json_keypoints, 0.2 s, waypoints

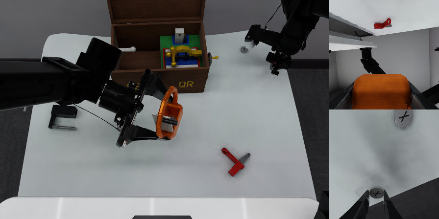R 434 -327 35, 0 0 -100, 85 -53 0, 20. L 230 -19 158, -32 -88 -36, 93 -36 5, 72. Camera 5 2 691, 43 -2 -90, -5 -100 0
{"right": {"points": [434.3, -326.8, 155.3, 417.0, -315.7, 35.4, 451.2, -337.3, 35.3]}, "left": {"points": [267.8, 86.7, 201.2, 272.6, -35.0, 160.1, 186.8, -2.1, 155.8]}}

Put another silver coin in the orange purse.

{"right": {"points": [425.4, -324.0, 170.1, 414.5, -310.4, 50.5, 440.0, -325.4, 50.1]}, "left": {"points": [267.9, 86.7, 201.1, 268.0, -33.0, 159.6, 192.0, -4.1, 155.8]}}
